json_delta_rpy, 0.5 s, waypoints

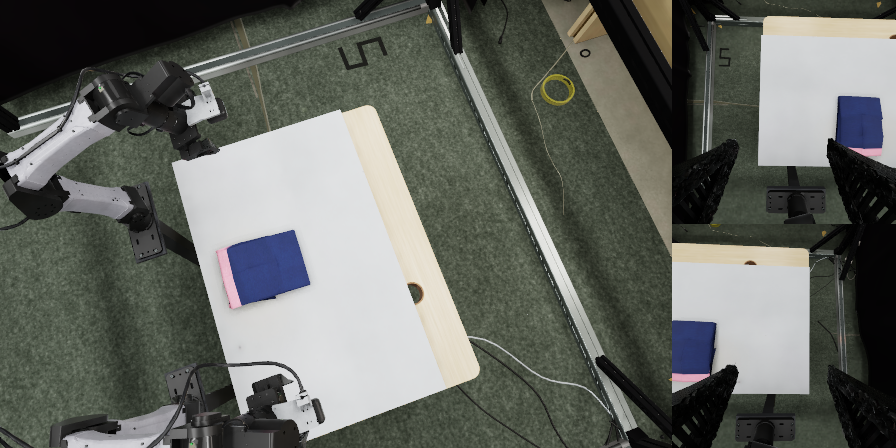R 270 -302 274, 48 -2 -88, 0 -100 2, 94. L 266 303 267, 45 0 -90, 1 -100 1, 93. Camera 383 -209 1218, 8 23 -97, 94 -33 0

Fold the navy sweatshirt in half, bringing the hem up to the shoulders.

{"right": {"position": {"x": -3.1, "y": 3.2, "z": -4.0}, "rotation": {"roll": 1.1, "pitch": 1.5, "yaw": -0.1}}, "left": {"position": {"x": 1.9, "y": -0.7, "z": 2.0}, "rotation": {"roll": -0.1, "pitch": -0.6, "yaw": 0.0}, "grip": 1.00}}
